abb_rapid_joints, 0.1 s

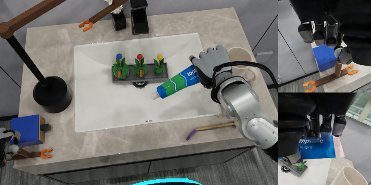R joints -44 -59 29 -25 -50 23 51, 368 -148 162, 34 -14 -93, -90 -33 -28, 44, tips -13 -69 150, -13 -128 147, 6 -80 107, 19 -83 99, 33 -86 91. L joints 32 85 34 5 11 -32 -29, 230 323 93, -3 -8 -100, 98 -21 -1, 18, tips -5 78 145, -8 112 144, 7 78 106, 19 80 98, 33 85 91. Camera 76 30 669, 44 -4 -90, -8 -100 0
T_ROB_R: MoveAbsJ [-43.7,-59.4,28.8,-25.1,-49.7,22.5,50.9], vmax, fine, tool0;
T_ROB_R: g_MoveTo 43.8;
T_ROB_R: Set_thumb [-12.6,-69.2,150.0];
T_ROB_R: Set_index [-13.2,-127.9,146.8];
T_ROB_R: Set_middle [5.9,-80.4,106.7];
T_ROB_R: Set_ring [19.4,-83.0,98.6];
T_ROB_R: Set_little [33.2,-86.4,91.3];
T_ROB_L: MoveAbsJ [32.0,85.3,33.6,4.6,10.6,-32.3,-28.7], vmax, fine, tool0;
T_ROB_L: g_MoveTo 18.1;
T_ROB_L: Set_thumb [-4.5,78.3,145.4];
T_ROB_L: Set_index [-7.7,111.7,143.8];
T_ROB_L: Set_middle [6.7,77.7,106.0];
T_ROB_L: Set_ring [19.0,80.1,97.9];
T_ROB_L: Set_little [32.9,84.9,90.7];

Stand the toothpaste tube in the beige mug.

T_ROB_R: MoveAbsJ [-57.1,-69.5,28.3,-9.8,-46.5,-0.5,46.2], vmax, fine, tool0;
T_ROB_R: g_MoveTo 23.7;
T_ROB_R: Set_thumb [-12.8,-68.7,150.0];
T_ROB_L: g_MoveTo 36.4;
T_ROB_L: Set_thumb [-5.0,76.7,145.9];
T_ROB_L: Set_index [-7.8,112.3,143.9];
